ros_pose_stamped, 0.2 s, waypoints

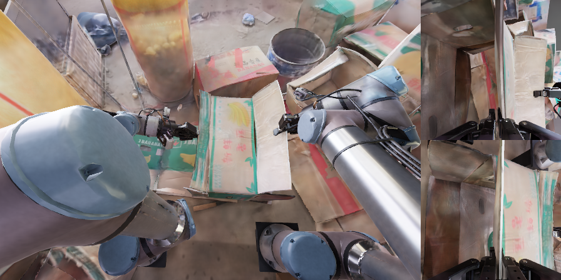R 379 -227 389, 0 56 -83, 3 83 56, 5. L 396 54 315, 0 -94 -33, -3 -33 94, 6. Camera 82 0 945, 42 3 -91, 3 -100 -1
right_pose: {position: {x: 0.3789, y: -0.2268, z: 0.3888}, orientation: {x: -0.013, y: -0.956, z: -0.294, w: 0.004}}
right_gripper: {position: 0.0053}
left_pose: {position: {x: 0.3958, y: 0.0540, z: 0.3148}, orientation: {x: 0.816, y: -0.011, z: 0.009, w: 0.579}}
left_gripper: {position: 0.0058}

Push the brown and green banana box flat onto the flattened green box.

right_pose: {position: {x: 0.3855, y: -0.2235, z: 0.3985}, orientation: {x: -0.009, y: -0.960, z: -0.279, w: 0.007}}
right_gripper: {position: 0.0000}
left_pose: {position: {x: 0.3975, y: 0.0542, z: 0.3312}, orientation: {x: 0.861, y: -0.003, z: 0.012, w: 0.509}}
left_gripper: {position: 0.0000}
